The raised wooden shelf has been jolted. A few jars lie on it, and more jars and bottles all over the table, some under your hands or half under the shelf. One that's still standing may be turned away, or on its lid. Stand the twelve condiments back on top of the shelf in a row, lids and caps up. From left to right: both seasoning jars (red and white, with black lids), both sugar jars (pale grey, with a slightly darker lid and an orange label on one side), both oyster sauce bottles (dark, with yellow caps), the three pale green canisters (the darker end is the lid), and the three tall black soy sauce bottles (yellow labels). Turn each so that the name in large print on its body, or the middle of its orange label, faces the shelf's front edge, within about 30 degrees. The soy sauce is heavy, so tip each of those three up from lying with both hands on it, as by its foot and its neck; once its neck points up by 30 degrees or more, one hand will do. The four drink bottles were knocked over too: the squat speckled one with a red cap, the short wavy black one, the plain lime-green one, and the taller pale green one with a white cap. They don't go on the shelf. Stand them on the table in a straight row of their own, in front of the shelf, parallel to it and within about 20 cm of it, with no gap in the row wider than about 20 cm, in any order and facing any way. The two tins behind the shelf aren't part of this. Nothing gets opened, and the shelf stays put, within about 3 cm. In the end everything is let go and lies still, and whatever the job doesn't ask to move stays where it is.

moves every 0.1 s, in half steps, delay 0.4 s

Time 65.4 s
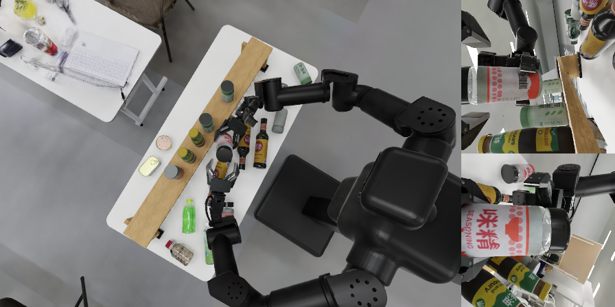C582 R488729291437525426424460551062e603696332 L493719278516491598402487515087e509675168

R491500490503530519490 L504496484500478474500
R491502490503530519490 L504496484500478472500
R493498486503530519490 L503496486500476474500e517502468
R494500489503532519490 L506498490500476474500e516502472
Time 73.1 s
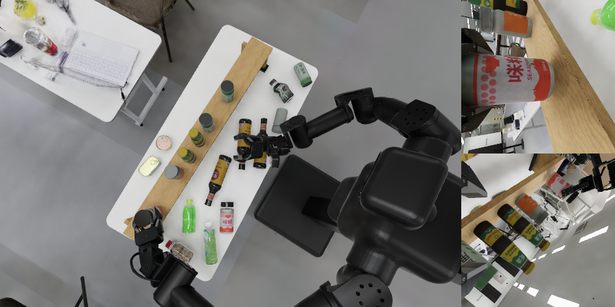C582 R498731290401490495503435576087e630711324 L418722229468550581407500464062e509660155

L492510503
L495504502
hold
hold
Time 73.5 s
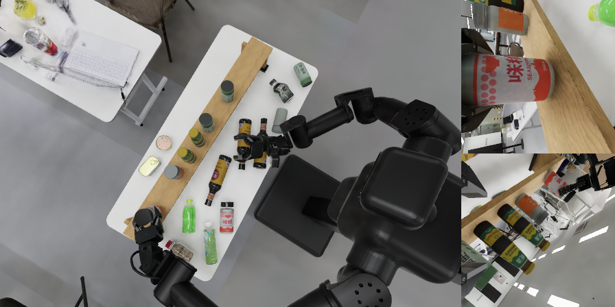C582 R498731290401490495503435576087e630711324 L416725229468550581407500463062e508662158

hold
L500498500500500500529
L503498499500502500529
L503498499500502500523
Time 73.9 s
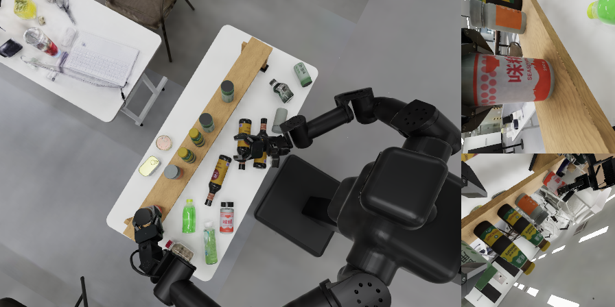C582 R498731290401490495503435576087e630711324 L416726230468550581407500463062e508662159

L501502496500500500507
L502498490
L504496484
L513484468
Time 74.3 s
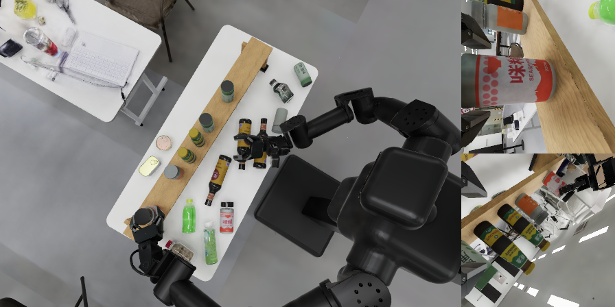C582 R498731290401490495503435576087e630711324 L416725230469549581407500464086e508662159

L519472458
L524468445496500500500
L532470446
L547490458487502499500
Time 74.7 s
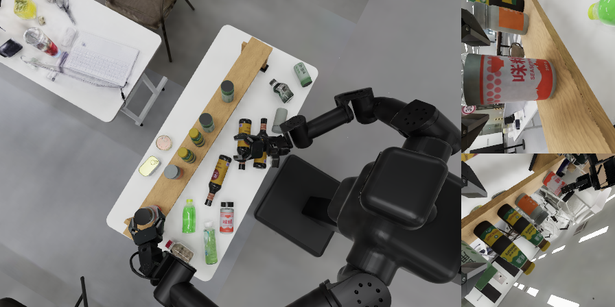C582 R498731290401490495503435576087e630711324 L417724228469549582407500464090e509661156

L561510471478504500500
L569522493477506499500
L568532502477506499500
L566532507477508499500
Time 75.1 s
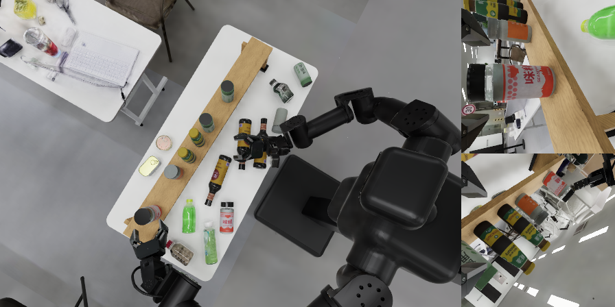C582 R498731290401490495503435576087e630711324 L422718218469551580407499464090e514656146

L563534504477508499500
L565534505477506499500
L568538503475506498500
L567536505474508500500
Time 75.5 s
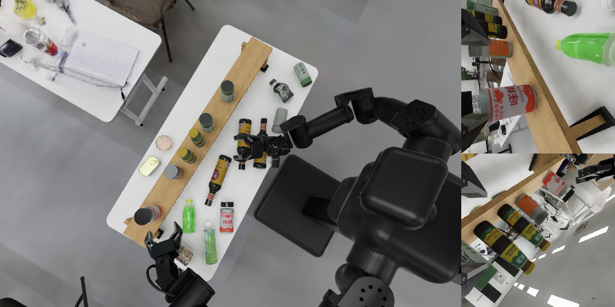C582 R498731290401490495503435576087e630711324 L435723216471564571405493469090e520653138

L567538505474508500500
L569538506477506499500
L567536505477506499500
L567536505474508500500
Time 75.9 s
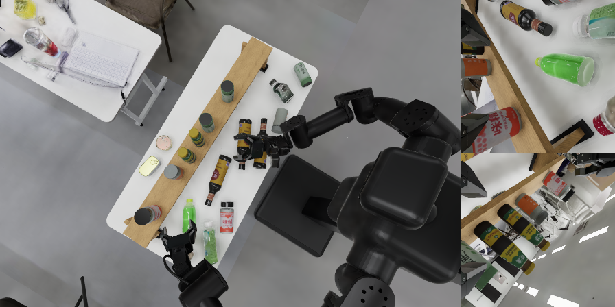C582 R498731290401490495503435576087e630711324 L448730217474576560404487475090e522652136

L568536508474508500500
L570538509475508498500
L569538506475508498500
L569538506475508498500
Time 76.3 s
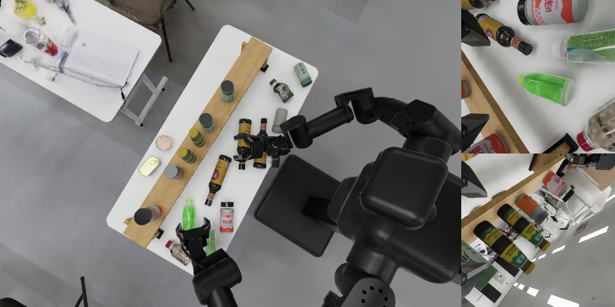C582 R498731290401490495503435576087e630711324 L461737217476586546403483481090e522652136

L569538504475508498500
L569538504475510498500e474528539
L563536504477508499500e477532542
L545526505486506498500
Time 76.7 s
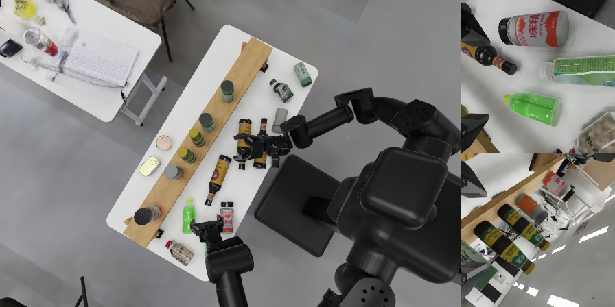C582 R498731290401490495503435576087e630711324 L474744219478593530403480489090e518653141

L535520503487506499500
L532518500487504501500
L532518502487504499500
L525516497489502500500
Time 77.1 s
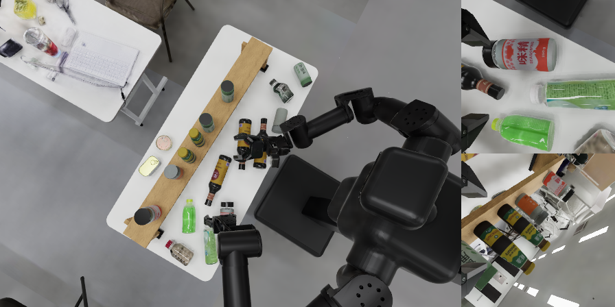C582 R498731290401490495503435576087e630711324 L486751220479596516402479497090e513657148

L519512497491502501500
L516510498492502499500
L512508498494502500500
L512508498494502500500
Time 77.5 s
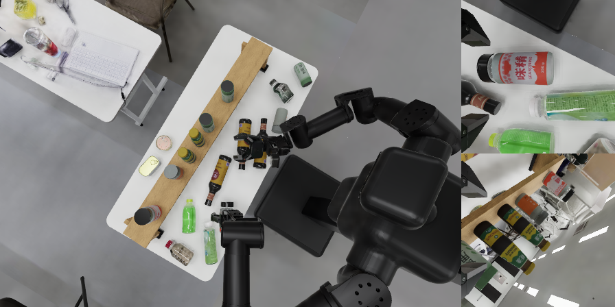C582 R498731290401490495503435576087e630711324 L492754220479597508402479501090e510660154

L512510496494502500500
L512510498495502502500e491494518
L509506495e493490512
L500500496
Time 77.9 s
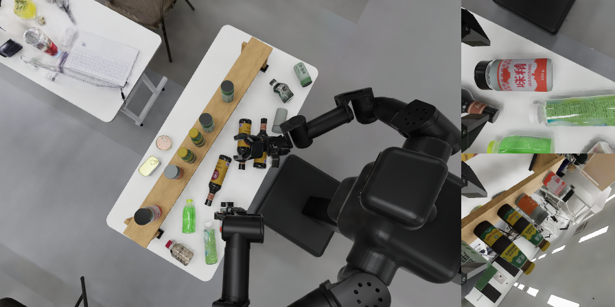C582 R498731290401490495503435576087e630711324 L495756221480598504402480503090e509662157

L497500497
L500502496
L500502496
L500502496
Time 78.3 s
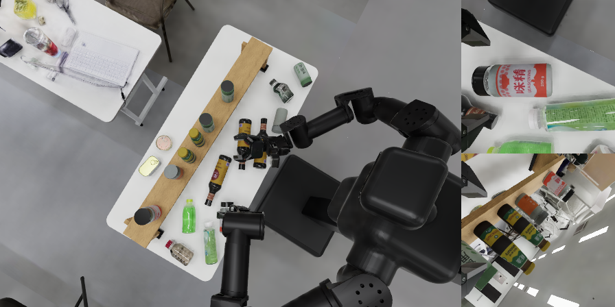C582 R498731290401490495503435576087e630711324 L497757221479598502402479504090e507661160

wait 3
L496510499
L494518500498498499500
L496540500
L492558503
L493566497499498497500
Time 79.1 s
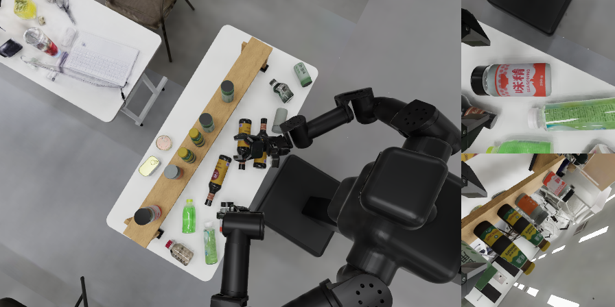C582 R498731290401490495503435576087e630711324 L497758220479598502402479505090e507662160

L493566497
L495554496
L499542497
L501526498
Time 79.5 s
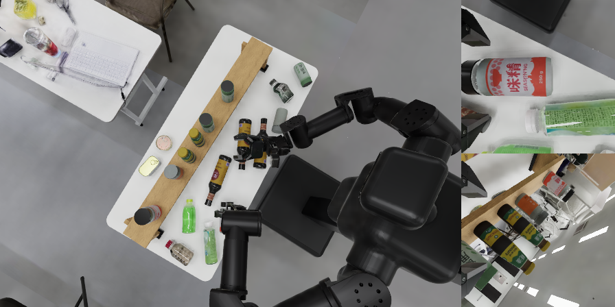C582 R498731290401490495503435576087e630711324 L494766221478598501402478504090e507665162

L503516499
L503508499498500499460
L502504501498500499460
L502504501501500498462
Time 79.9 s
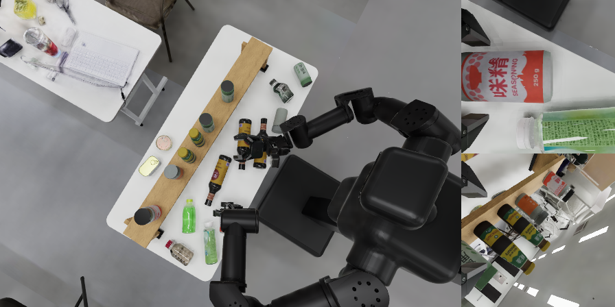C582 R498731290401490495503435576087e630711324 L492776221479598501402479503090e507668165

L501502498500498500481
L501502498500498500480
L501502498500500500480
L501492498
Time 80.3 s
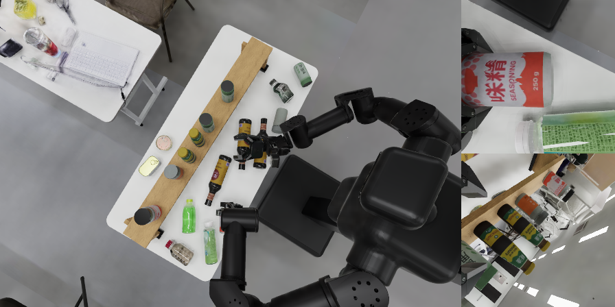C582 R498731290401490495503435576087e630711324 L492777221479598500402479503062e507669166

L503484499
L500462500
L496444505
L493436508
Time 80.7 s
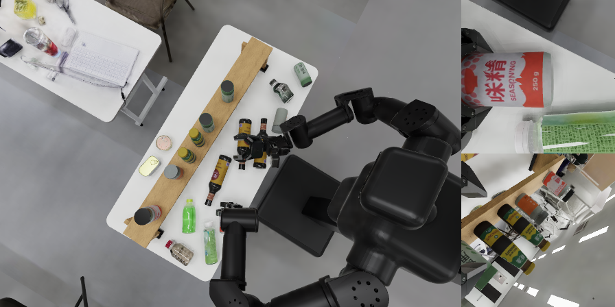C582 R498731290401490495503435576087e630711324 L492777221479598500402479503062e507669166

L495436507
L495452507
L495466507
L497482503
